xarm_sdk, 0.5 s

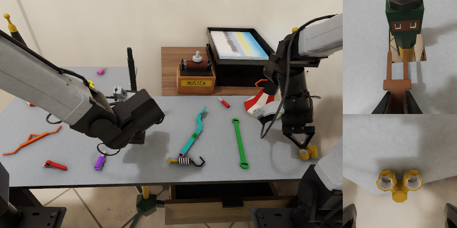R 221 -383 61, -20 -43 -88, 91 -42 0, 84. L 250 94 46, 75 6 -65, 1 -100 -8, 13. Camera -166 -14 465, 75 -2 -66, -1 -100 3
right.set_servo_cartesian([220.5, -382.9, 61.5, 179.8, 28.6, 64.8])
right.set_gripper_position(727)
left.set_servo_cartesian([249.8, 93.9, 46.0, -173.2, -48.8, -4.6])
left.set_gripper_position(115)

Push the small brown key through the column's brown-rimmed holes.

right.set_servo_cartesian([220.8, -382.7, 61.6, 179.7, 28.5, 64.7])
right.set_gripper_position(723)
left.set_servo_cartesian([259.1, 85.1, 59.3, -177.6, -49.7, -1.9])
left.set_gripper_position(0)
